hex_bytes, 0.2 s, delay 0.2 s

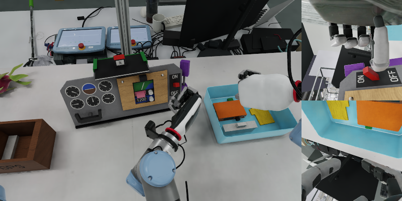R 374 595 420, 26 72 64, -93 37 -4, 37, tips -6 78 237, -4 137 227, -24 81 150, -42 83 144, -64 89 139. L 116 649 434, -20 34 92, 98 -1 22, 2, tips 7 108 222, 3 129 219, 19 91 151, 38 92 152, 53 88 141. Camera 794, 0 85 53, 100 -1 0

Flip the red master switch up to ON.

80080080080080080090180080080080080080080080080080080080080080080081B7AD777800800800D067FC7D68177FC81D80E800800800800800800800800800
